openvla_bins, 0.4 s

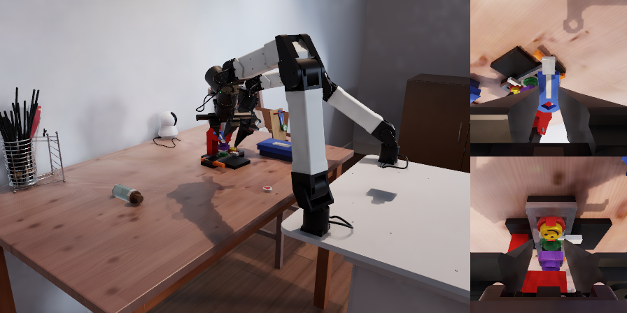R -13 -50 1495, -37 93 -7, 74 25 -62, 41. L -43 -69 1270, -14 66 74, -97 6 -24, 19. Camera 502, 1 -94 -33

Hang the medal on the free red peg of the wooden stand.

128 128 128 128 128 128 120 128 128 128 128 128 128 0
